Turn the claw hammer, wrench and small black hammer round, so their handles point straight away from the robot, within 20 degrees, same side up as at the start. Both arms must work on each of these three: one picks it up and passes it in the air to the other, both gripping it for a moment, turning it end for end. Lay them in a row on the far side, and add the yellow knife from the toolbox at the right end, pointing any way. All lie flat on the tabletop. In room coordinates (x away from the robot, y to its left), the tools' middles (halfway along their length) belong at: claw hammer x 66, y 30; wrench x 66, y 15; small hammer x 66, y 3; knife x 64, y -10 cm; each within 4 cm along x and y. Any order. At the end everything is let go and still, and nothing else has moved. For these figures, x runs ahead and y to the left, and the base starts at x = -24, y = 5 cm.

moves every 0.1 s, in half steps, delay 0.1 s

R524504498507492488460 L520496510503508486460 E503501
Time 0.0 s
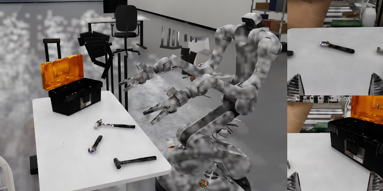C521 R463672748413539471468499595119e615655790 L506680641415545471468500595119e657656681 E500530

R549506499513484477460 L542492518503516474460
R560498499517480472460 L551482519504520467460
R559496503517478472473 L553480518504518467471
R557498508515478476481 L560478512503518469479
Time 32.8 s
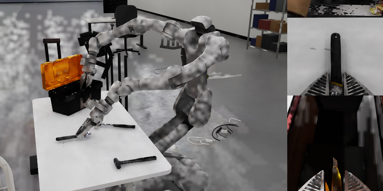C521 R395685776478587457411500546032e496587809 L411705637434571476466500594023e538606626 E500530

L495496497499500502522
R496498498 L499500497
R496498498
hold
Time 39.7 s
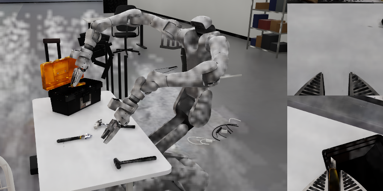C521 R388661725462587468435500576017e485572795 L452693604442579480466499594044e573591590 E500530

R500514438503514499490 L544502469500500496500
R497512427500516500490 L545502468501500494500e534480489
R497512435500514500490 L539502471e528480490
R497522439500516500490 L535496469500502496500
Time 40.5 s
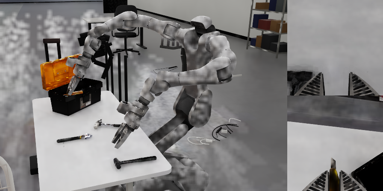C521 R386668703456587478454499589017e477574779 L467693592446582481466499594044e586586586 E500530

R501542469501510498490 L531502481
R503544479500506500490 L530502478500500496500
R500552479498506499490 L536502476499502493500
R504566480498506499490 L541502470500502491500
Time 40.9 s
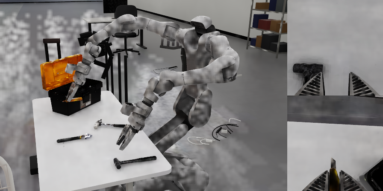C521 R385675698455587481460499592017e475578774 L472693588448584482466499594044e590584586 E500530

R503568481498506499490 L540502469502502492500
R505566482498506499490 L537502470501500494500
R504564484499506497490e496548477 L536502472501500494500
R503558486e499546481 L534502475502500492500
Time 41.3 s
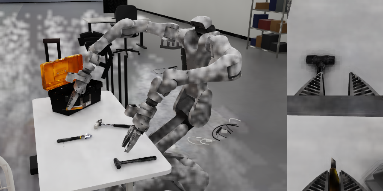C521 R385689695454587483464500593017e474585770 L480693583452586484467499594044e595582585 E500530

R505562498501504498490 L532502474500500491500
R505538496 L519502486
R502526492 L517504489500502496500
R499526493 L519506490503502495500
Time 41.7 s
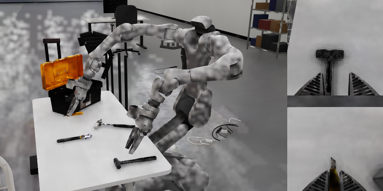C521 R386698695454588484466499594017e474592768 L484693579455588485467499594044e597581585 E500530

R501524494 L518504487
R501520494 L513506489500500496500
R500518496 L511510492
R500518496 L510510494
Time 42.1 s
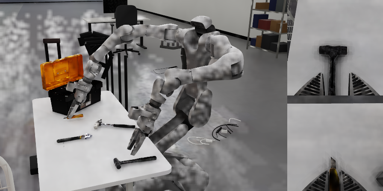C521 R386702694454587484466500594017e474594767 L487694578457589486467499594044e597581585 E500530

R500514496 L509508496
R502512496 L507514495
R502512496 L506518497
R500512496 L505520498
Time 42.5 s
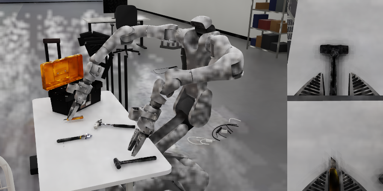C521 R386704694454587484466500594017e474595766 L487695577457589486467499594044e597581585 E500530

R500510496 L503516499
R501506498500500500515 L503510499
R501504498500500500515 L503506499
R501502498500500500514 L501504498
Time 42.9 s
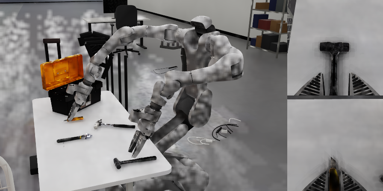C521 R386706694454587484466500594018e474596766 L488697577458590486467499594044e597581585 E500530

L504504497
L504504497
hold
hold
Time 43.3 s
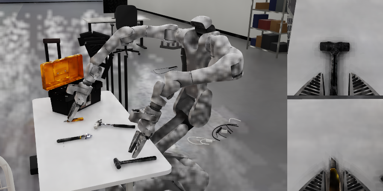C521 R386706694454587484466500594030e474596766 L488698577458590486467499594044e597582585 E500530

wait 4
L501506498499502497500
L501512498
L503514499
L504516500500504500500
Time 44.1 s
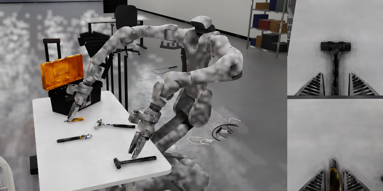C521 R386706694454587484466500594030e474596765 L488699576458590486468500595044e596582585 E500530

L505516498
L505514498
L501512498
L498514499
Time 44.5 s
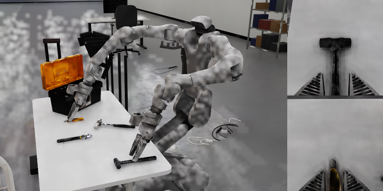C521 R386706694454587484466500594030e474596765 L489702576458590487469500595044e596583585 E500530

L498514499
L500512500
L500512500
L498512499
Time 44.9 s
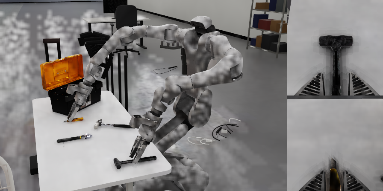C521 R386706694454587484466500594030e474596765 L489704576458590487469500595044e596584585 E500530

L498510499
L498508499
L497506501
L497506501
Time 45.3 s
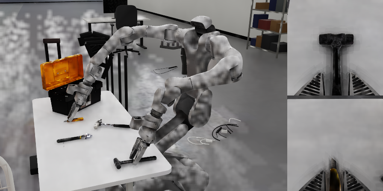C521 R386706694454587484466500594030e474596765 L489706576458590487469500595044e595585585 E500530

L498506499
L500506500
L500500500
hold
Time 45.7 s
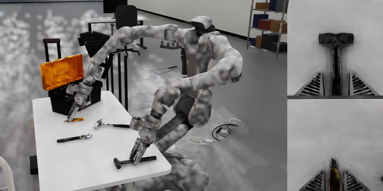C521 R386706694454587484466500594030e474596765 L489707576458590487469500595044e595585585 E500530

hold
hold
L500500500500500500460
L500500500500500500460
L500500500500500500475
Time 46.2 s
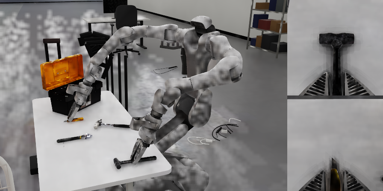C521 R386706694454587484466500594030e474596765 L489707576458590487469500595020e595585585 E500530

L500500500500500500488
L499500502500500500488
L500500500500500500488
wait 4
R506462494499496502500 L499474502
R512422491499494502500 L499446502
R530416478498484503500 L492430510500504500490
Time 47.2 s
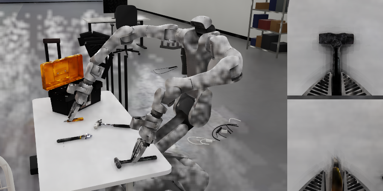C521 R387703693454587483465500594030e474594767 L489705577458590487469499595013e595584585 E500530

R549434465495476504500 L485430519497508501490
R559458464495474504500 L478448536497514501490
R560468462495474504500e510496540 L472464546497518501490
R548476467497478505500e509502530 L476476544497516501490
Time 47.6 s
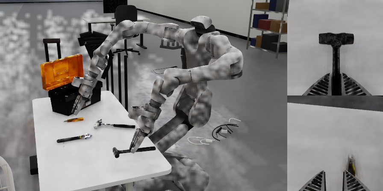C521 R397692686455586474451501587030e475587775 L487695582458590489475500597013e596580585 E500530

R554486473498478503500 L473480549496518503490
R560486469498474503500 L470484554496522503490
R551482469496476503500 L472486551499520502490
R551480469498476503500 L472484551497518501490
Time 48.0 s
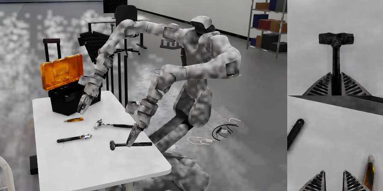C521 R407688679458584465437501578030e476587780 L482692591456589493487502599013e593580586 E500530

R557480467497474505500 L469484556496522503490
R551482469497476505500 L472484551496520503490e480508503
R551482469497474505500 L474486552497520501490
R556478465497470505500e508506518 L479498559497524498490
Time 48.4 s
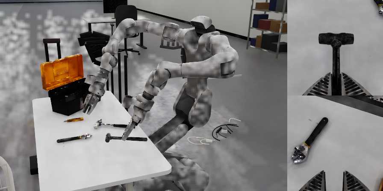C521 R417686673462582458427501568030e477586782 L476689600453588496498503600013e589580586 E500530

R547482473498476503500e507508516 L482496549498520499490
R551492478496474503500 L478490547497522501490
R559488471495466504500 L473486553496528503490
R540490481498478503500 L480488537497520501490
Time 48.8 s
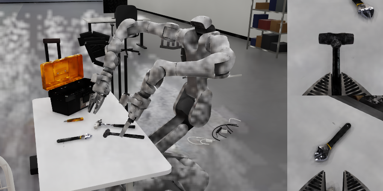C521 R428682665469579447413500550030e478587785 L472689612453588503515505599013e583580587 E500530

R532488483497476505500 L482488533497520501490
R543486476496466507500 L477488542495526502490
R547484473496462507500 L476488548495532502490
R542482473496462507500 L478488547495532502490
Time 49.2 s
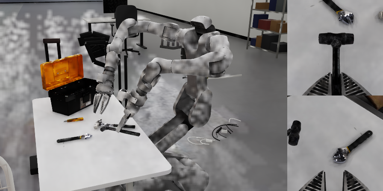C521 R437680661479577440405498531030e479587787 L468687620453588509532507594013e579579588 E500530

R539482476493462508500 L478488540495532502490
R533482477493462508500e503510504 L479488538495534502490
R528484479493462508515 L478486536496534503490
R528492483494464506515 L475484537495534504490
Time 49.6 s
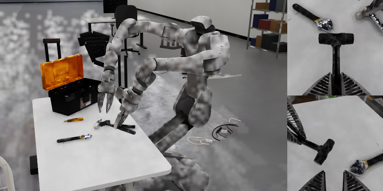C521 R444677656491574433400494507030e479587788 L465687628456588516551510585013e574578590 E500530

R525492484494464506509 L476486530495534504490
R524494486496464507500 L477486529496532503490
R515496490497476505500 L482486515496520503490
R511498492498480503500 L483486514498518503490e491502504
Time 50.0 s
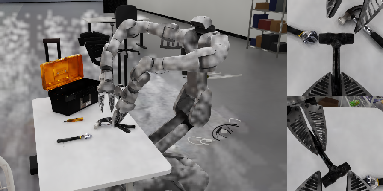C521 R450675652506571430403489480044e479588786 L462686635460588524571513570013e569575592 E500530

R513498493498476503500 L488490514498520503490e491504504
R511498492497476505500 L490494515499520502490
R506498494498486503500 L494496510497514501490
R508498493498484503500 L489490508496514503490
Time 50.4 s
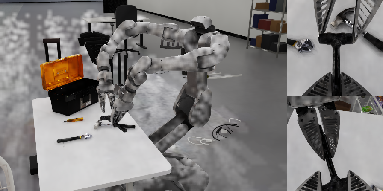C521 R452675651515570431407486466044e477589783 L461685637463588528579515560013e567575593 E500530

R511496492497478505500 L490492510496518503490
R512494491495476504500e495518481 L487492511498522503490
R507496492496484503500e496518486 L489492508499516502490
R503504499499494502500 L492492502499506502490
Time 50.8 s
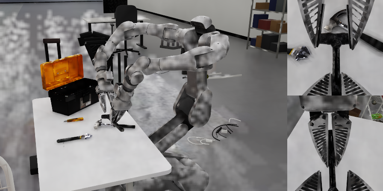C521 R454674650523569431413483454044e476590780 L460684639465589531585516549013e565574595 E500530

L494494499
L497496498
L497496498
L497496498
L497496498
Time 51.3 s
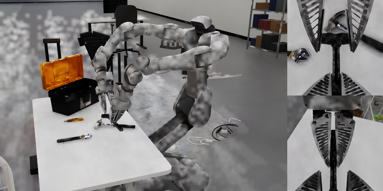C521 R455675650524569432413483453044e476591779 L459684640466589531586516548013e564574595 E500530

L497498498
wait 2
R501516494
R501528489
R502532488
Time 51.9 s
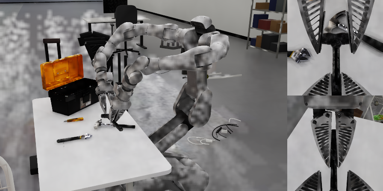C521 R455676649523569432414483453044e476592779 L459684640465589531586517548013e564574595 E500530

R502520492
R502516492
R500516491
R502518492
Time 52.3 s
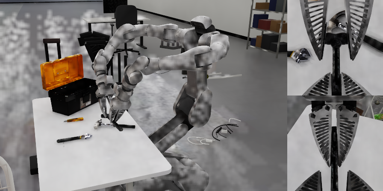C521 R455680648523569432414483453044e476594777 L459684640465589531586517548013e564574595 E500530

R501516494
R501514494
R501514494
R501514494
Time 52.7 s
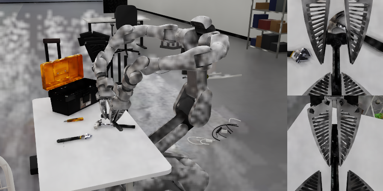C521 R455683647523569432414483453044e476595775 L459684640465589531586517548013e564574595 E500530

R500510496
R499506497500498500460
R499502497500498500460
R501502498501500498475
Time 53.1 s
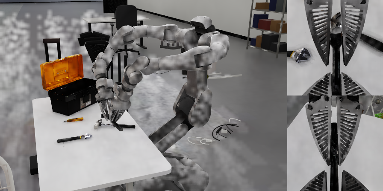C521 R455684646524569432414482452020e475596774 L459684640465589531586517548013e564574595 E500530

R503502499501500498488
R503502499500500500488
R503500499500500500488
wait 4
L502500501500500500533
L502500501500500500533
L502500501500500500526
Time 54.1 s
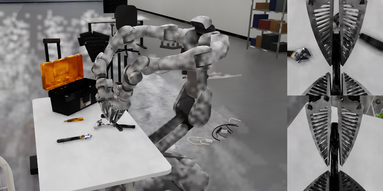C521 R455684646524569432414483452013e475596774 L459684639465589531586517548029e564574595 E500530

L502500501500500500505
hold
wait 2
L512474491
L521446482
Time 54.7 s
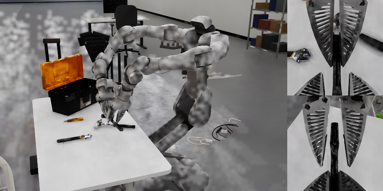C521 R455684646524569432414483452013e475596774 L459683639465588531586518548044e565573595 E500530

L524438477
R476506510499516497490 L513462484
R454510518500532496490 L506486494
R444514526500540496490 L504498500
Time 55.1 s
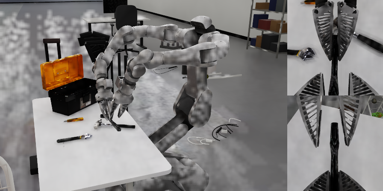C521 R452684646520569430411483458013e476596776 L462674636464588531586518548044e570569593 E500530

R443512528500540496490
R445510529498540495490
R444510526497540496490
R449512526499540497490
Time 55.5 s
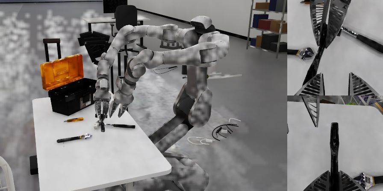C521 R441686650501568426402486486013e478597783 L462674636465588531586518548044e570569593 E500530

R453514527500540496490
R455514523498538495490e512520520
R456512521498538495490e510522515
R462522527499540493490
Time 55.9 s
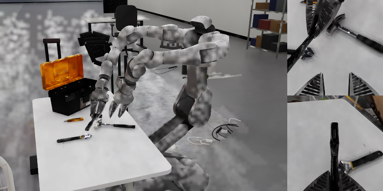C521 R431687654484567427401487510013e480598787 L463674636465588531586518548044e570569593 E500530

R464518524500538496490
R464512519500538496490
R468510517498538495490
R472510514498538495490
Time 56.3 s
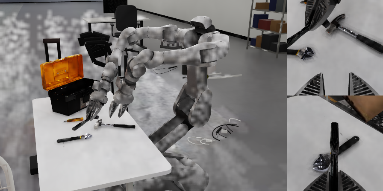C521 R421690660464567436409492542013e481601788 L463674636465588531586518548044e570569593 E500530

R474508511497538496490
R474504506497538496490
R474506506496538495490
R475506504496538495490e496530470
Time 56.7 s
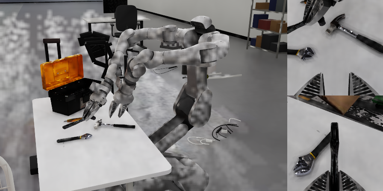C521 R415692663449568447424494565013e480604785 L463674636465588531586518548044e570569593 E500530

R476506505497538496490e496532466
R481514510498538495490
R480512507497538496490
R479508504497538496490
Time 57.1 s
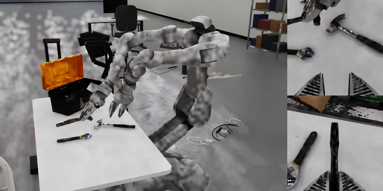C521 R411693666440569460442497581013e479608779 L463674636465588531586518548044e570569593 E500530

R483510502497536496490
R488518498497524498490
R493526496497514498490
R496534500498508499490
